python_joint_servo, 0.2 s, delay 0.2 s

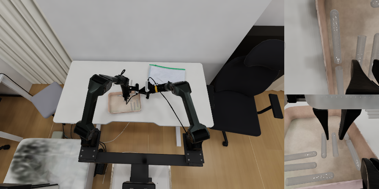R joints 17 162 -97 -84 -65 29, 392 35 54, -2 94 -35, 100 1 -1, 4. L joints -27 135 -78 0 36 61, 352 128 40, -4 -1 -100, -100 -6 4, 20. Camera -187 -24 1106, 47 3 -88, 4 -100 -1
right.servo_j([0.302, 2.834, -1.687, -1.474, -1.136, 0.500])
right.gripper.move(0.004)
left.servo_j([-0.467, 2.356, -1.367, -0.005, 0.624, 1.071])
left.gripper.move(0.020)

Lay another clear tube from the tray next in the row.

right.servo_j([0.304, 2.836, -1.679, -1.480, -1.111, 0.501])
right.gripper.move(0.003)
left.servo_j([-0.465, 2.399, -1.374, -0.007, 0.588, 1.096])
left.gripper.move(0.019)
